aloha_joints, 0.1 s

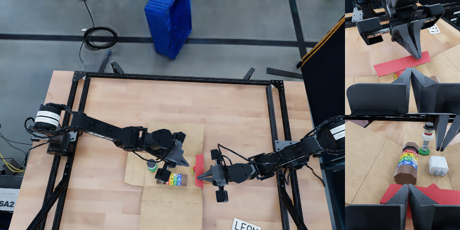R joints 23 88 21 38 13 7, -95 -103 69, -10 87 -48, 99 11 0, 0. L joints -1 106 59 15 15 10, -55 -42 106, -27 -80 -53, -95 32 0, 0. Camera -224 7 992, 38 1 -92, 5 -100 1
[-0.015, 1.856, 1.038, 0.257, 0.258, 0.176, 0.00, 0.398, 1.544, 0.370, 0.662, 0.223, 0.121, 0.00]

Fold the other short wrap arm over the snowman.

[-0.015, 1.857, 1.011, 0.309, 0.259, 0.174, 0.00, 0.404, 1.457, 0.388, 0.567, 0.231, 0.125, 0.00]
